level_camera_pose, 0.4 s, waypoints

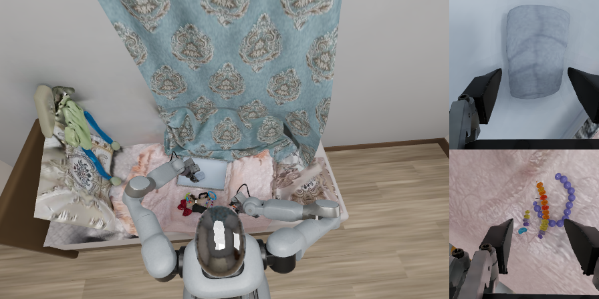R 56 1422 441, -24 94 25, 74 1 67, 51. L -219 1462 676, 29 94 17, 50 0 -87, 67. Camera 1493, -1 85 53, 100 1 0
R514855360476594525574501567051 L445865419529594517550500413067

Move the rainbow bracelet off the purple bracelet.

R515855361477594525574500567050 L445857418530594517549500413068
